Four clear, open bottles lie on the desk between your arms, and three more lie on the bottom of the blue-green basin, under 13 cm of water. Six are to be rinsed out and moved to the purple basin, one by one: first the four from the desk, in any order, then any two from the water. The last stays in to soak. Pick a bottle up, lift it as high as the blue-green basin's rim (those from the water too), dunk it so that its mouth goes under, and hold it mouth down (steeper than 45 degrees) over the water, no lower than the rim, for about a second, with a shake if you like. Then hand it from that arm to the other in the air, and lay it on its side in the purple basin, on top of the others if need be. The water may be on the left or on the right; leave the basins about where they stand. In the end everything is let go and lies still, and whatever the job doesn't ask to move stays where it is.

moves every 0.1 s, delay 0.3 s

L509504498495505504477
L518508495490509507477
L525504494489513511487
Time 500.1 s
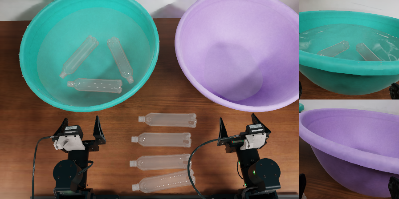C569 R562683307489508599599494512093 L444683308497510599600493503093

L527495494492515513500
L527494496492516514500
L528496497492517514500
L529496498492517514500
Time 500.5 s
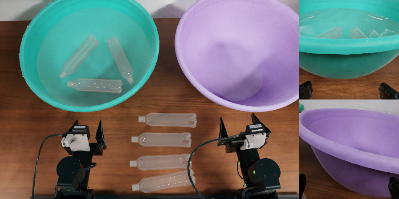C569 R562683307489508599599494512093 L449689306506524597600499494070

L530496498492518514500
L530495500493518514500
L529494502493517514500
L529495503493518514500
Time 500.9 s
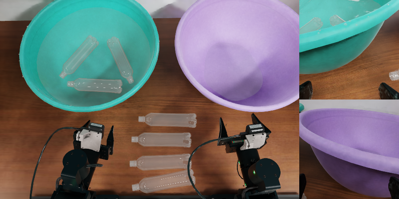C569 R562683307489508599599494512093 L459691305520538590596510475070

L529494504494518514500
L529494506494518514500
L531493506494519513500
L532493508494519512500
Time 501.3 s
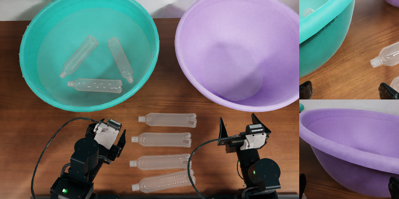C569 R562683307489508599599494512093 L469693304530552580588518455070

L534492508494520511500
L535492508494521511500
L535492508494522511500
L535492509494522511500
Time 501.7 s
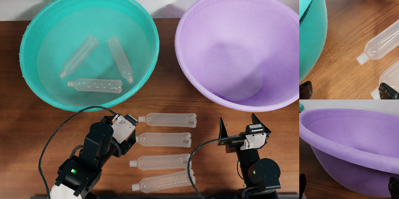C569 R562683307489508599599494512093 L478694306534568565573524436070

L536491509494522510500
L536492510494522510500
L537492510494522510500
L537493510495521510500
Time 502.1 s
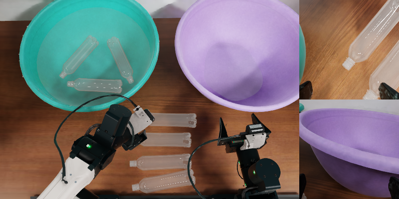C569 R562683307489508599599494512093 L486695308535579550557525422070

L537493510495521509500
L536495510494521509500
L536496511493521510500
L535497511494521509500
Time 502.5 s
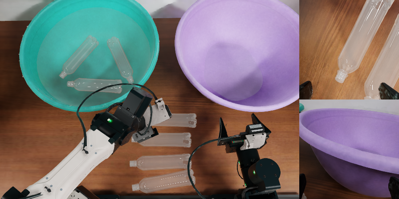C569 R562683307489508599599494512093 L497695311531589532534521408070

L533498510495519507500
L527498508496516505500
L523501506497513503500
L519503504498510501500
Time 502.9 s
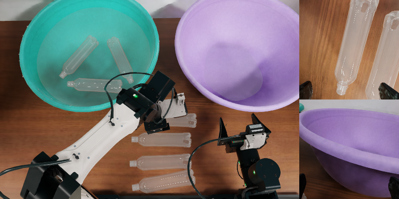C569 R562683307489508599599494512093 L505695314524595519516515403070

L516505502498508500500
L514505501498507500500
L514505502498506500500
L514505502498506500500
